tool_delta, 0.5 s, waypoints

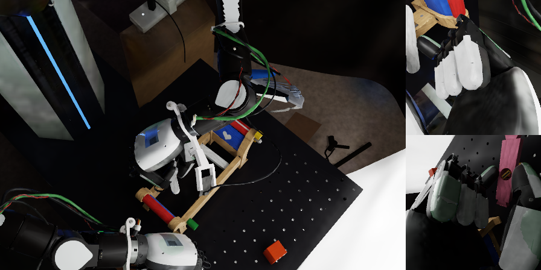R -49 858 56, 8 97 -22, -96 2 -29, 18, tips 38 93 69, 39 50 73, 24 75 5, 40 72 -8, 55 70 -19. L -64 832 284, 4 100 1, -97 4 -23, 13, tips 18 -92 79, 18 -51 80, 14 -73 18, 31 -73 7, 48 -74 -3. Camera 913, 0 91 41, 100 0 0

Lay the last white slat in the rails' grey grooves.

R500502502499502501482t500501500i500500500m500500499l500500500 L526483496500502497487t500500500i500500500m500500500r500500500
